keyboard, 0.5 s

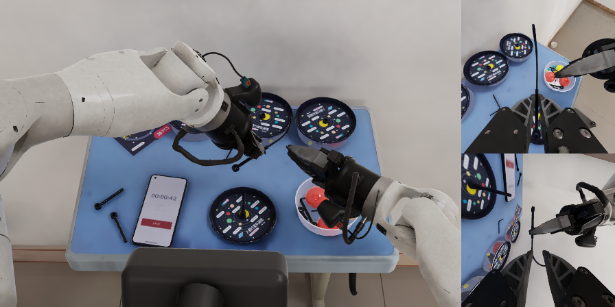R 113 826 656, -79 5 61, -19 -97 -17, 19. L 48 839 665, 53 83 14, 49 -17 -85, 4. Camera 976, 0 79 62, 100 0 0

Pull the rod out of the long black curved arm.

R> d1 r1 L> a1 x4
